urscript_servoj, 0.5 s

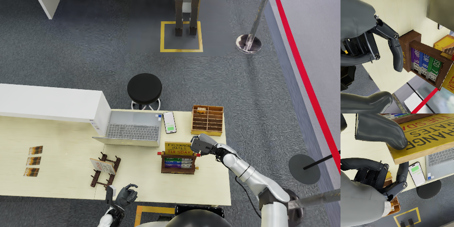R joints -61 -25 69 -79 -23 11 18, 472 -42 308, -11 82 -56, 98 1 -18, 7, tips 64 101 103, 63 113 139, 46 91 76, 21 106 83, 1 113 79. L joints 19 22 -20 -94 38 -10 -18, 255 226 206, 30 -91 30, -83 -9 55, 30, tips 59 -107 102, 57 -137 124, 32 -104 59, 13 -114 66, -8 -116 61. Camera 71 36 1385, 47 3 -88, 6 -100 0
servoj([-1.0620, -0.4392, 1.1980, -1.3753, -0.4028, 0.1865, 0.3200]) # right
rq_move(237) # right
set_thumb([0.064, 0.101, 0.103]) # right
set_index([0.063, 0.113, 0.139]) # right
set_middle([0.046, 0.091, 0.076]) # right
set_ring([0.021, 0.106, 0.083]) # right
set_little([0.001, 0.113, 0.079]) # right
servoj([0.3344, 0.3805, -0.3540, -1.6459, 0.6651, -0.1830, -0.3056]) # left
rq_move(182) # left
set_thumb([0.059, -0.107, 0.102]) # left
set_index([0.057, -0.137, 0.124]) # left
set_middle([0.032, -0.104, 0.059]) # left
set_ring([0.013, -0.114, 0.066]) # left
set_little([-0.008, -0.116, 0.061]) # left

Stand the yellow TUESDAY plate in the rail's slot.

servoj([-1.0559, -0.4366, 1.2011, -1.3652, -0.3968, 0.1829, 0.3104]) # right
rq_move(210) # right
rq_move(170) # left
set_index([0.057, -0.136, 0.124]) # left
